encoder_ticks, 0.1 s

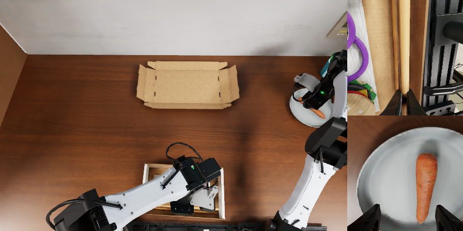R joints -23 147 142 -78 3 -67, 475 -470 79, 10 -10 -99, 67 -73 14, 53. L joints -58 89 59 -69 11 34, 83 41 94, -27 3 -96, -96 4 27, 6. Camera 42 55 868, 42 2 -91, 2 -100 -1
1782,3721,3666,1164,2086,1288,53,1384,3066,2722,1265,2175,2431,6

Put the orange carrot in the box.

1764,3738,3722,1154,2091,1275,52,1384,3066,2722,1265,2175,2431,0
